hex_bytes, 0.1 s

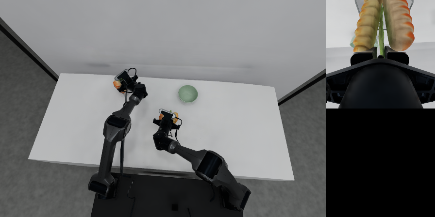R 43 890 321, 22 64 74, -96 2 27, 12. L -245 889 570, -62 48 63, -71 1 -71, 12. Camera 1047, 1 92 39, 100 -1 0

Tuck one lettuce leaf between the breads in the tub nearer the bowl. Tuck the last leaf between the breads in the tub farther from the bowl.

7AE7FD7A1800800800DEA7A78017AF800800800DEB
